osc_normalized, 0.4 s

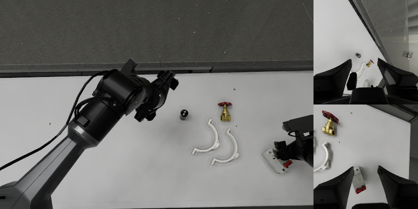R 293 -408 99, 43 -9 -90, 20 -96 19, 60. L 393 -13 231, 46 -26 -84, 63 -57 53, 72. Camera 143 -10 726, 41 2 -91, 1 -100 -2

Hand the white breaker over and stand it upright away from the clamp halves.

[-0.246, -0.109, 0.066, 0.076, 0.105, 0.226, -0.21, 0.000, 0.000, 0.000, 0.000, 0.000, 0.000, -0.46]
